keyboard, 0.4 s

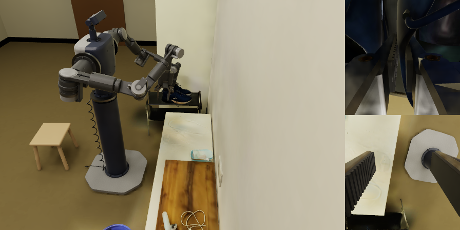R -62 897 1419, -13 99 -6, -98 -14 -11, 57. L -19 1300 2206, -21 94 27, -9 26 -96, 7. Camera 1331, 0 59 81, 100 0 0

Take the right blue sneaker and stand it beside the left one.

R> z2 L> a1 f4 w1 z25
